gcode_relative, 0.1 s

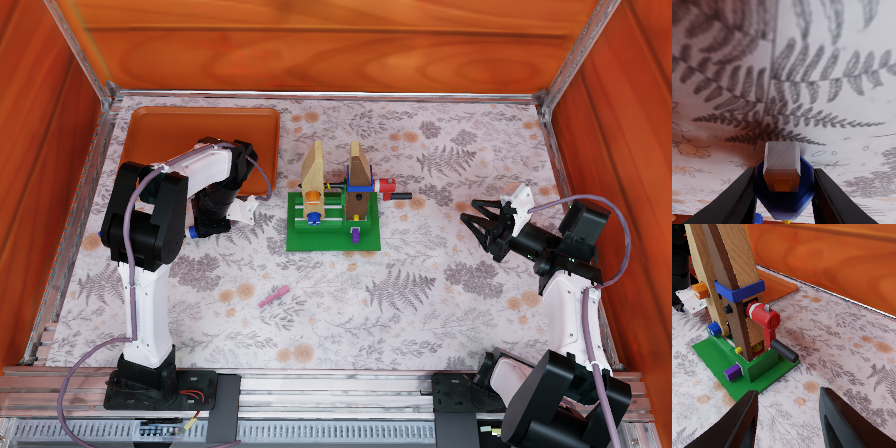R 288 -264 212, 64 73 -24, 75 -66 -2, 35. L 342 279 23, -11 45 -89, -97 -24 0, 27. Camera -146 5 957, 48 -2 -88, 0 -100 3

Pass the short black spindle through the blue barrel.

T1 G91 G1 X0.0 Y0.0 Z0.0 A0.0 B0.0 C0.0 S36.3
T2 G91 G1 X0.3 Y-0.1 Z12.9 A-0.1 B-0.2 C0.4 S0.0
